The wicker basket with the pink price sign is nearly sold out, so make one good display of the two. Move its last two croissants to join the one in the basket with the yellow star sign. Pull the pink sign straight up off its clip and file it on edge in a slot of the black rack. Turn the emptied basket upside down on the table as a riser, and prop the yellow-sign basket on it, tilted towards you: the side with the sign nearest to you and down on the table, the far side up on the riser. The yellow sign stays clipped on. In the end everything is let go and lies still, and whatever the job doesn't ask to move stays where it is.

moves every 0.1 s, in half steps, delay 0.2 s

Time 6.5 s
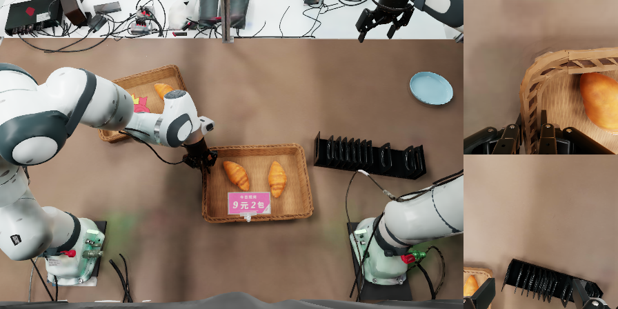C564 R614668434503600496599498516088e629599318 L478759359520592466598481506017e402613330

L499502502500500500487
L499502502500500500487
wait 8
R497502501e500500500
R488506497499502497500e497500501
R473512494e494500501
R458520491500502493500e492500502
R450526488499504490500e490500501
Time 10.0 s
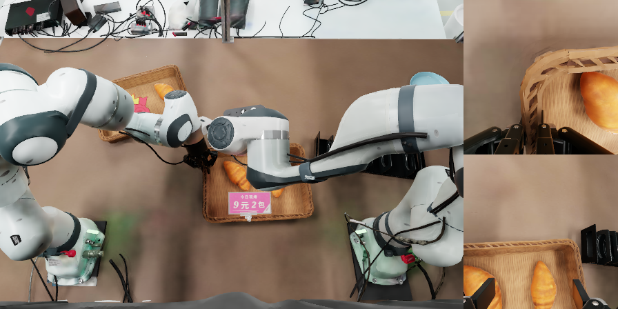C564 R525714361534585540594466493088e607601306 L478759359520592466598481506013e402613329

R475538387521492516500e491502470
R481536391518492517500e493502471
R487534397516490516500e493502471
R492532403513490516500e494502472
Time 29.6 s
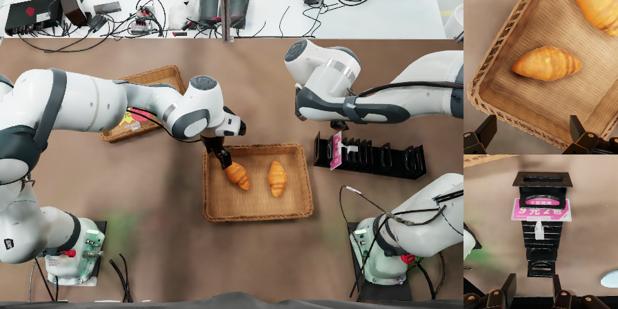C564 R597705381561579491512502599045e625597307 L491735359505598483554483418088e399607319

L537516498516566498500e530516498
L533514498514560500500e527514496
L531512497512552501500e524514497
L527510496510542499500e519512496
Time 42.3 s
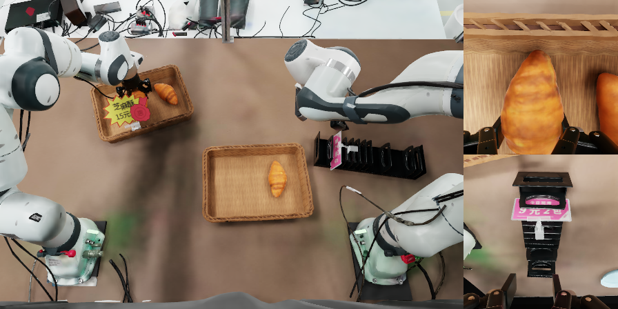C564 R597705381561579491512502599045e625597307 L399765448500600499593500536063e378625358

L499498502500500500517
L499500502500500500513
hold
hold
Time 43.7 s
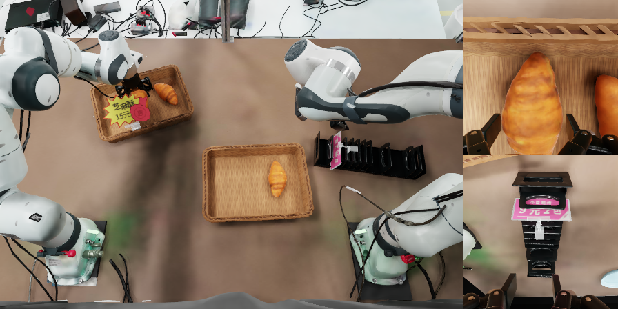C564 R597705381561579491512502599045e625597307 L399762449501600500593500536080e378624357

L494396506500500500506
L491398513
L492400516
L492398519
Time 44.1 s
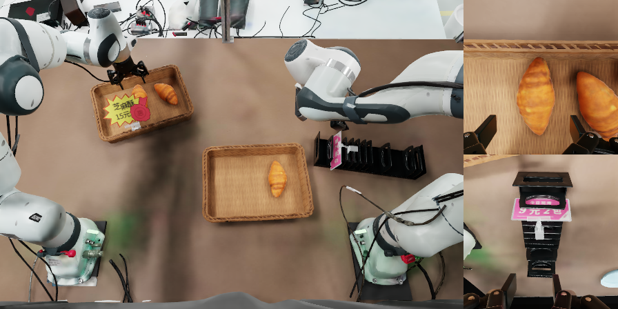C564 R597705381561579491512502599045e625597307 L399741451500600500593500536088e376615349

L492398516
L491398518
L492410516
L493420514
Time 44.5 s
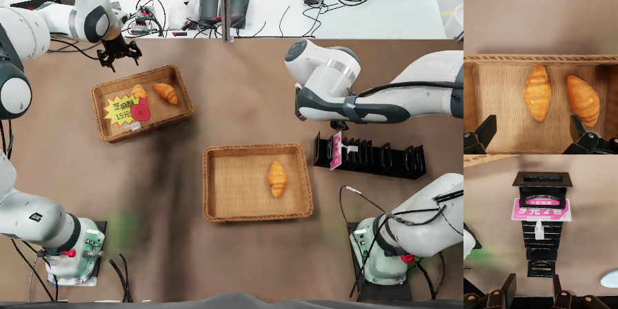C564 R597705381561579491512502599045e625597307 L397719455500600500593500536088e374611344

L496458507
L497488501
L499508497
hold
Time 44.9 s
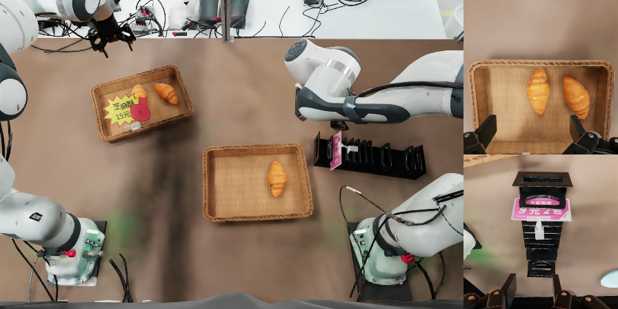C564 R597705381561579491512502599045e625597307 L396705457500600500593500536088e373610342

hold
hold
hold
hold
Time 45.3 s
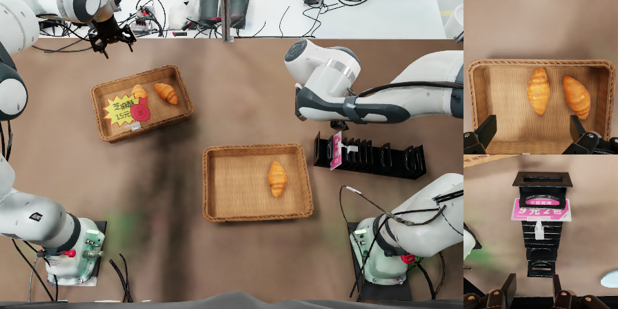C564 R597705381561579491512502599045e625597307 L396706457500600500593500536088e373610342

hold
R495496504505506503500e503500495
R480484516513526516500e511498491
R464464536525550534500e519498482
R455440557533568544500e527496475
R453420570535576548500e526498469
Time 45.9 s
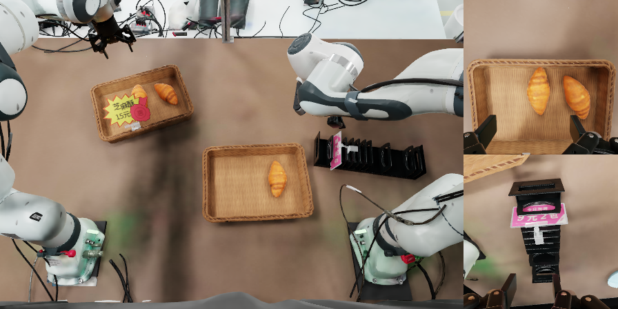C564 R594703383553584489527496596045e626597306 L396706457501600500593500536088e373610342

R454408575533578548500e520498470
R465402578528572545500e516500472
R479412563522558536500e511500476
R487444537513534521500e506500484
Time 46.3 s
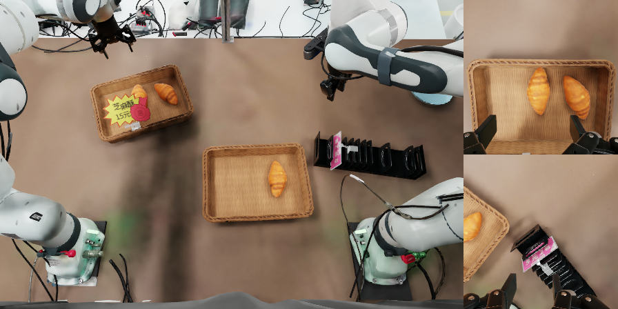C564 R585685399514599493576493564045e631597300 L396706457501600500593500536088e373610342

R496482514504512508500e502500494
hold
R499504502
hold
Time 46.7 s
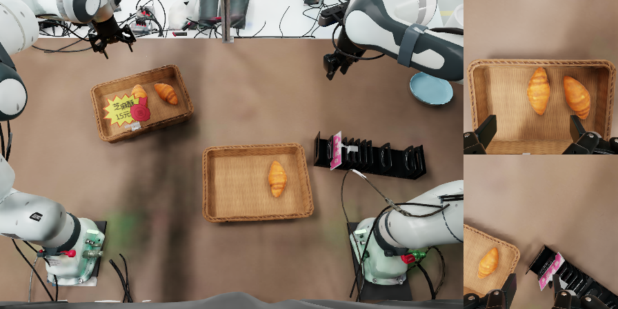C564 R582675405500600499589500546045e633597297 L396706457500600500593500536088e373610342

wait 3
L516502501e505504503
L560508500500504500500e519510511
L626520495500508500500e540520519
L690532485499512502500e564532526
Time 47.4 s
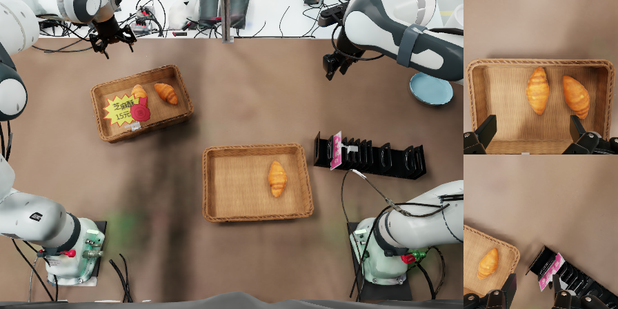C564 R582675406500600500589500546045e633597297 L399706457501600500594500535088e375611342

L734540466499514502500e584540525
L763544438499516502500e600546516
L781550399500518500500e613550501
L787556362500518500500e619556483
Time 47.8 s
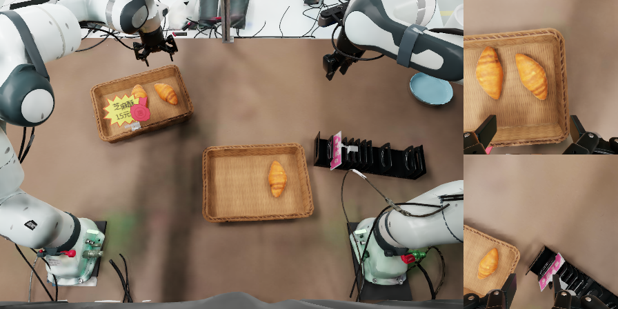C564 R582675406500600500589500546045e633597297 L441713450501600499597500526088e388616345

L781560327500518500500e623562467
L760560298501518503500e620566453
L728560282502518501500e609564438
L689556278502516501500e594560431
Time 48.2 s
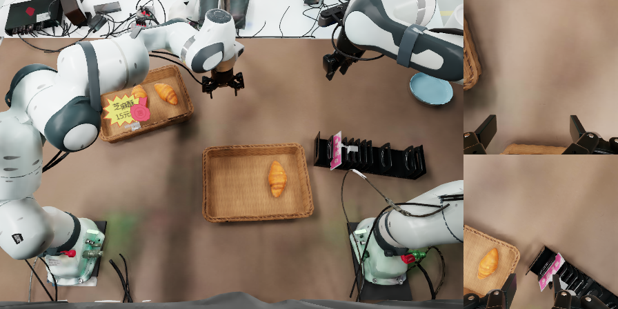C564 R582675406500600500589500546045e633597297 L501726416501600499599499511088e412627340

L651550288500514500500e577554429
L612542318500512500500e561548435
L573532361500508500500e542536448
L537518423e522522471
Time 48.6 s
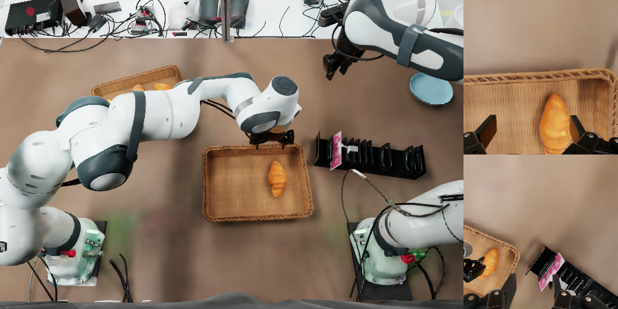C564 R582675406500600500589500546045e633597297 L540737368500600499600500499088e430638326

L512504479e507510493
L501500506
L501500503
L502500494
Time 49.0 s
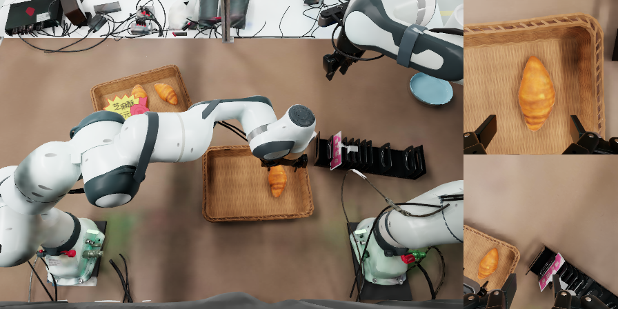C564 R582675406500600500589500546045e633597297 L547741354501600500600499497088e435642320

hold
hold
hold
hold
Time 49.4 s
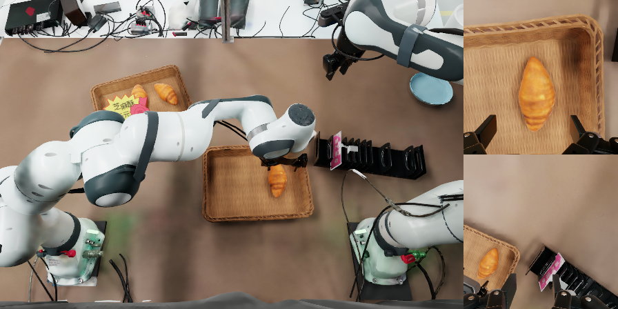C564 R582675406500600500589500546045e633597297 L547740354501600499600499497088e435642320

hold
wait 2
L501530503
L501558506
L504578508500498500500
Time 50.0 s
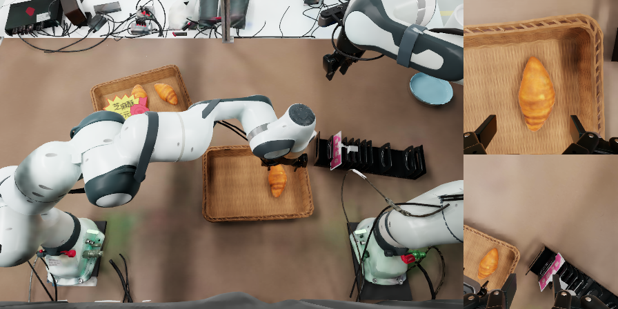C564 R582675406500600500589500546045e633597297 L547741354500600499600500496088e435643320

L506572506
L502538504
L502530501
L500530500
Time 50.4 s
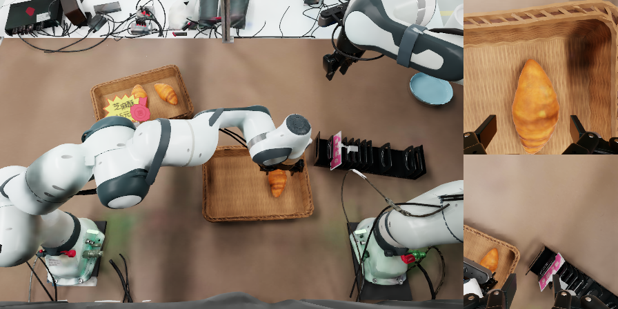C564 R582675406500600500589500546045e633597297 L547755355500600499600500497088e438650321

L502538501
L502536501
L502520501
L502514501
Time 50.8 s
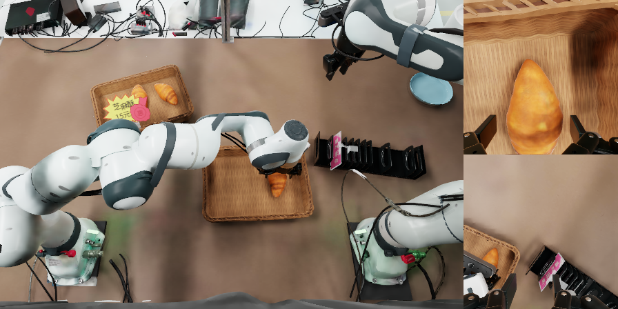C564 R582675406500600500589500546045e633597297 L547762355500600499600500497088e439653322

L502510501
L502510501
L502504501500498500460
L502500501500498500460
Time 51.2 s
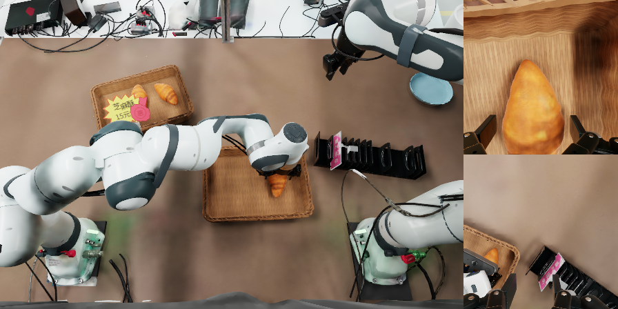C564 R582675406500600500589500546045e633597297 L547765355500600499600500497088e440655322

L500498500500500500460
L500500500500500500460
L500500500500500500460
L498500499500500500460
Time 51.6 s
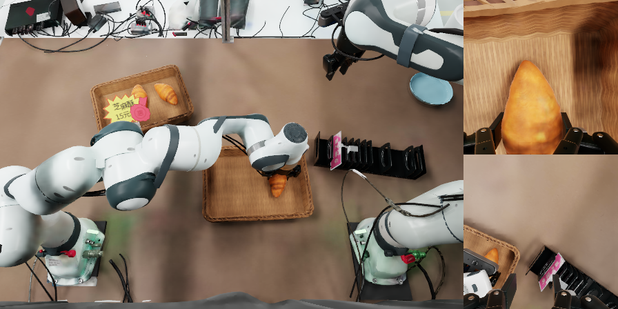C564 R582675406500600500589500546045e633597297 L547766355500600499600500498065e440656322

L500500500500500500460
L498500499500500500460
hold
hold
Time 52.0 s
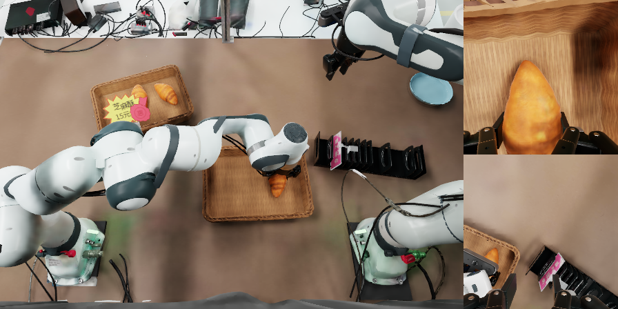C564 R582675406500600500589500546045e633597297 L547765355500600499600500498063e440656322

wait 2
L500474500
L500448500
L499412502
L497398501
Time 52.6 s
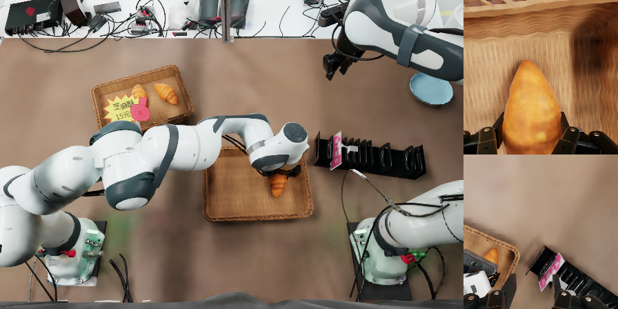C564 R582675406500600500589500546045e633597297 L547763355500600499600500498063e439654322

L497396501
L497400501
L497412501
L500420500
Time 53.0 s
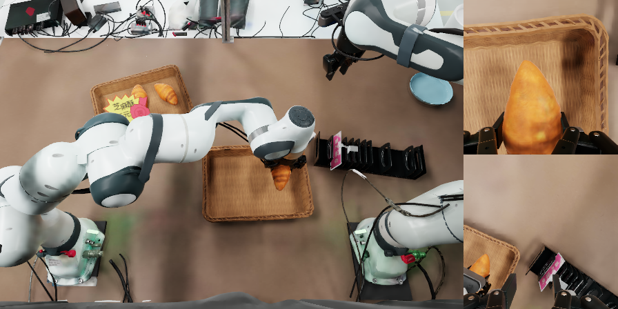C564 R582675406500600500589500546045e633597297 L547742355500600499600500498063e436644321

L500458500
L500488500
L502508501
L504502501
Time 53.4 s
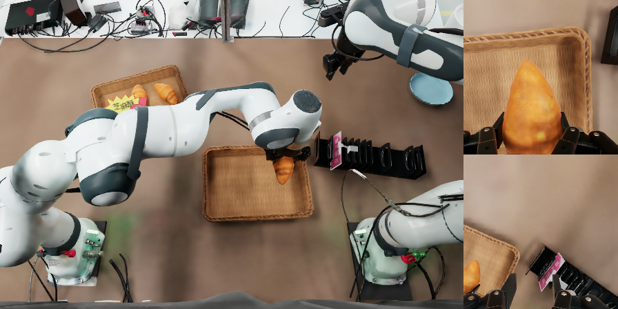C564 R582675406500600500589500546045e633597297 L547729355500600499600500498063e434640320

L502496501
hold
hold
hold
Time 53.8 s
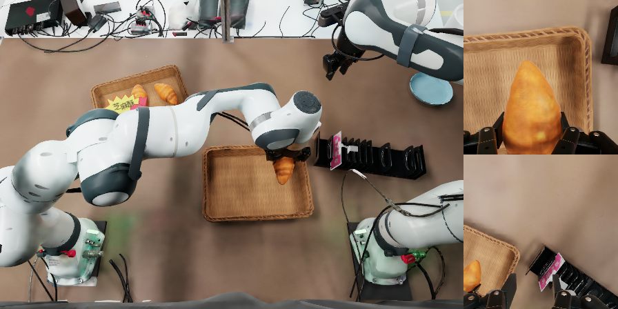C564 R582675406500600500589500546045e633597297 L547729355500600499600500498063e434640320

hold
L496500514e497496505
L476500554500496500490e488490518
L447502609500494500490e473482540
L413502659498492499490e458470559
L381504685498492499490e443464568
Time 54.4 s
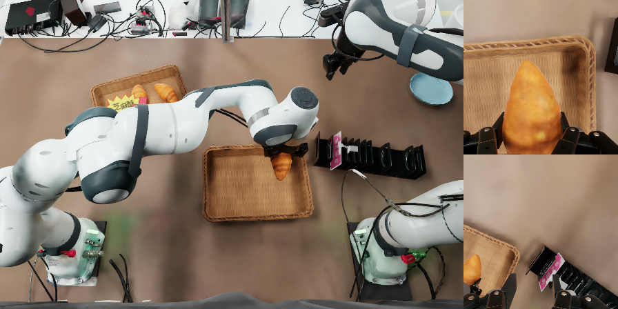C564 R582675406500600500589500546045e633597297 L544729363499600500600501500063e432639323

L347504701498490499490e431460571
L312506706498488499490e416456571
L278506703499486497490e403454565
L251508685499486497490e395452557
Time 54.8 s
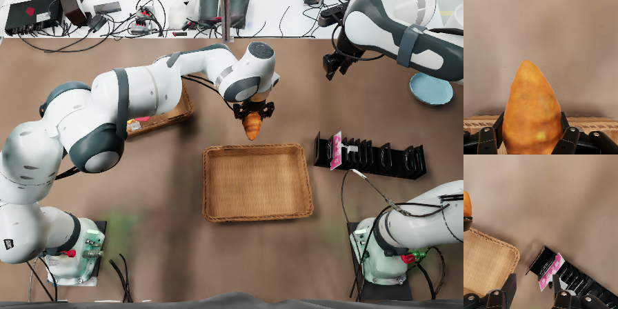C564 R582675406500600500589500546045e633597297 L516730404499600500600501508063e420633337

L230508659499486497490e389454544
L217510628498486499490e388458531
L214510593499486497490e391458516
L226510557499486497490e397460503
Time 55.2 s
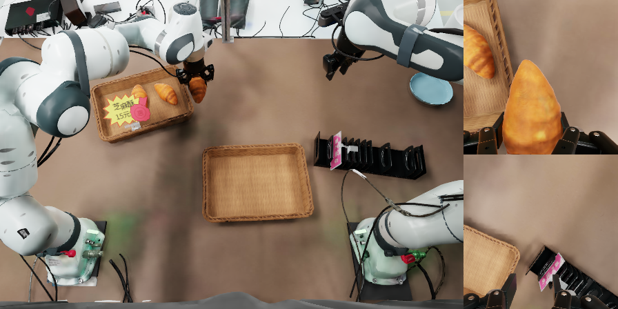C564 R582675406500600500589500546045e633597297 L460732443499600500598501520063e398624348

L244508526499488497490e406464490
L271508504501488498490e419470484
L309508488501490498490e434474480
L349506478501494498490e448480480
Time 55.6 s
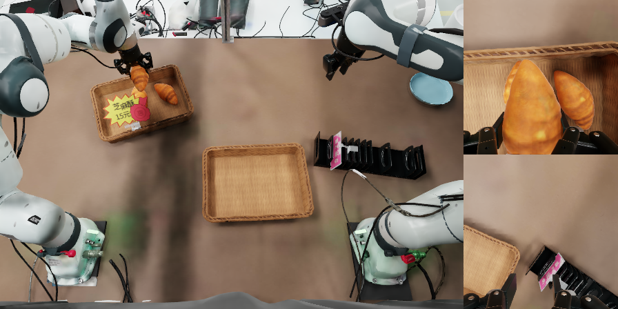C564 R582675406500600500589500546045e633597297 L401734455500600499595501531063e377616349

L394504479498496499490e464486486
L444502487501496498490e479492491
L487502494e493498496
L506500499
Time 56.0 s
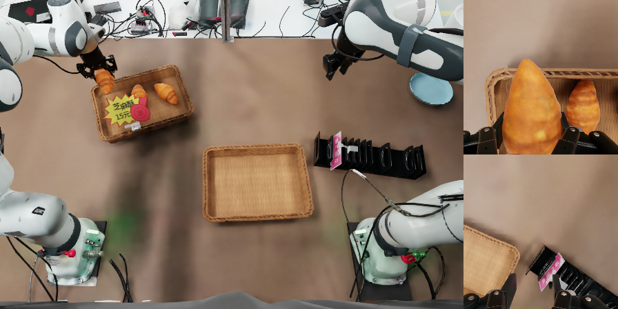C564 R582675406500600500589500546045e633597297 L371735451500600499593500536063e367612346

L506500499
hold
hold
L506520484
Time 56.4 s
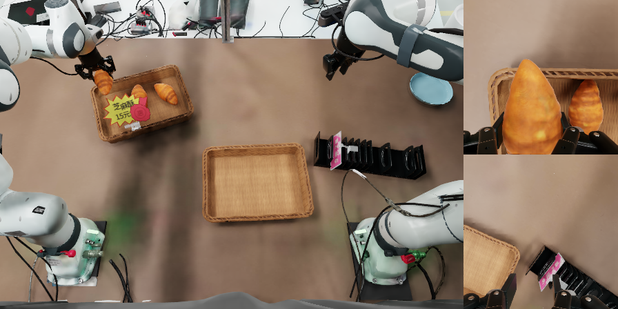C564 R582675406500600500589500546045e633597297 L370735451500600500593500536063e366612345

L509540468
L513556456
L512554457500502500490
L511550462
L509556472
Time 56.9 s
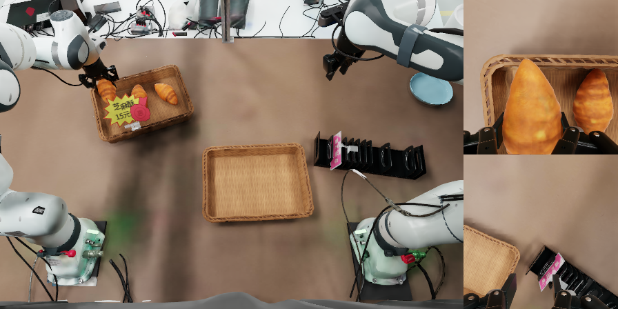C564 R582675406500600500589500546045e633597297 L372743444500600499593500536063e367612345

L506566480
L502560489
L501546498
L501530503
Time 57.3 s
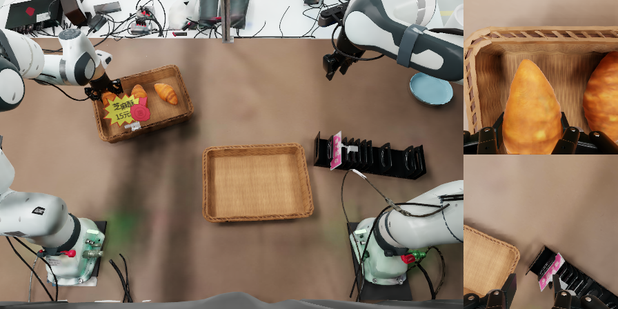C564 R582675406500600500589500546045e633597297 L374756438500600499593500536063e368614348

L501528503
L501524503
L501518503
L501510503
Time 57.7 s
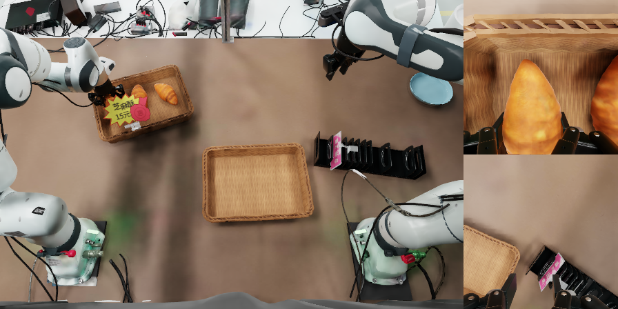C564 R582675406500600500589500546045e633597297 L374763438501600499593500536063e368617352

L501508503
L499504502500500500517
L500502500500500500517
L500500500500500500517
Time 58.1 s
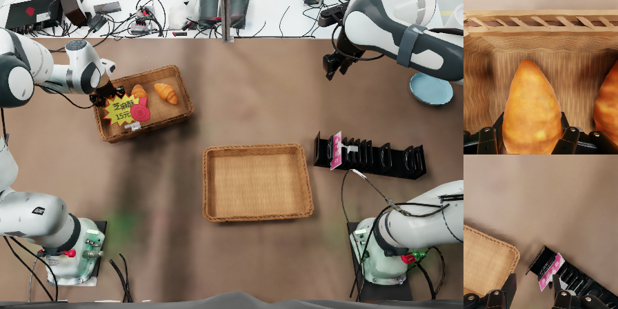C564 R582675406500600500589500546045e633597297 L374765438501600499593500536063e368618353

L500500500500500500512
hold
hold
hold
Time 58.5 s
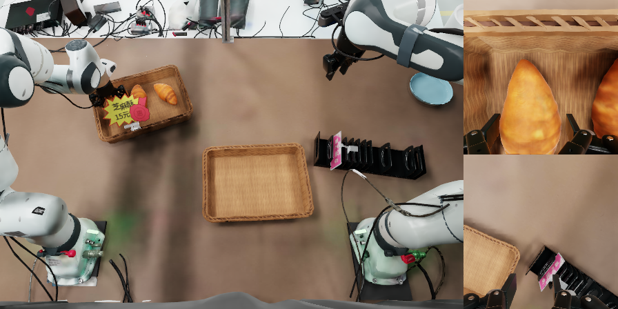C564 R582675406500600500589500546045e633597297 L374765438501600499593500536080e368618353

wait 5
L500470500
L500440500
L499402509500500500508
L497390512500500500508
L491394532500500500507
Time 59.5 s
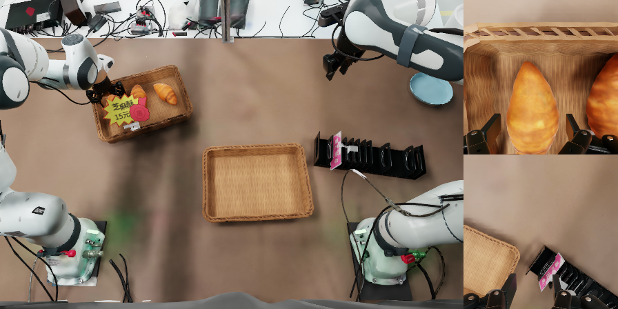C564 R582675406500600500589500546045e633597297 L373756439500600500593500536080e367615349

L486402543
L485416548
L487424542
L497458522
